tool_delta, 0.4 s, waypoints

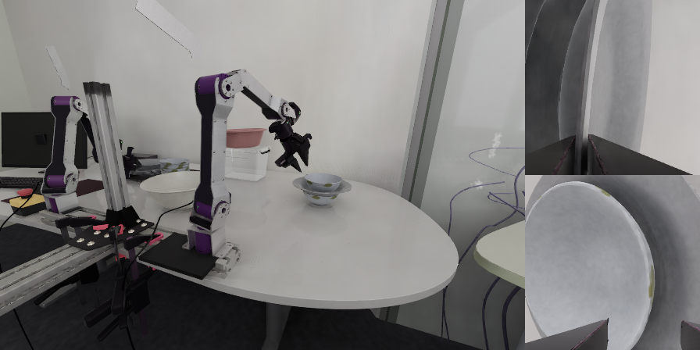R 148 181 770, 48 83 27, -72 56 -42, 35. L -673 260 1141, 10 37 92, 4 -93 37, 4. Camera 348, 0 27 96, 100 0 0

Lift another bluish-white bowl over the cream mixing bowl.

R500500500500500500501 L500490503501500500514
